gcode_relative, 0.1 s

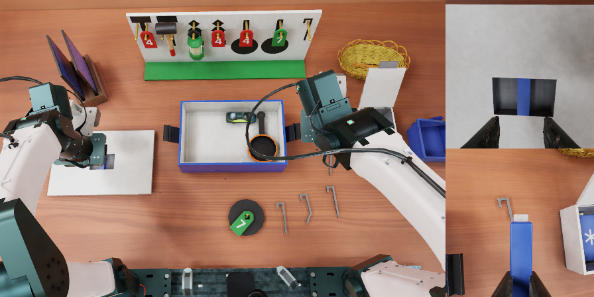R 336 -192 141, 50 -26 -83, -10 -97 24, 13. L 286 332 69, 14 4 -99, 2 -100 -4, 33. Camera 56 26 795, 32 1 -95, -1 -100 -1

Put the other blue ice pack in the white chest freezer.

T1 G91 G1 X4.0 Y-24.3 Z-2.8 A-3.8 B0.0 C-0.4 S0.0
T2 G91 G1 X0.0 Y0.0 Z0.0 A0.0 B0.0 C0.0 S32.2
